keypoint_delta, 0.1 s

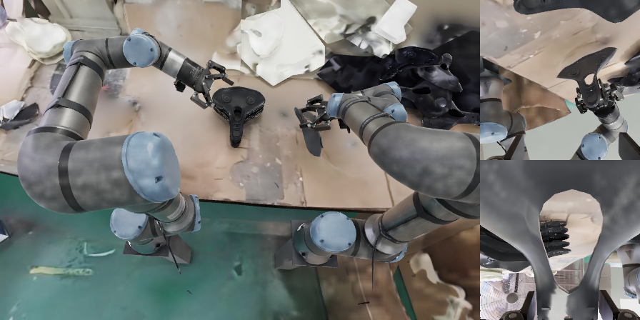R 240 761 570, -91 42 -5, 6 2 -100, 62. L -28 644 572, 85 48 -22, 38 -28 88, 88. Camera 959, 2 89 46, 100 -2 0

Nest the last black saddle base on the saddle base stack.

R489504496488457466483466547 L486491481497476534543461525
